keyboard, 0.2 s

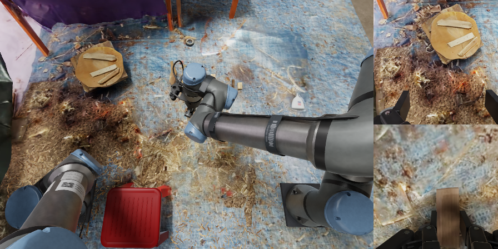R 24 777 337, 0 100 0, 39 0 92, 29. L -537 349 306, 0 89 45, 100 -1 2, 87. Camera 821, 0 95 33, 100 1 0

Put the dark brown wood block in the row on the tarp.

R> w1 x29
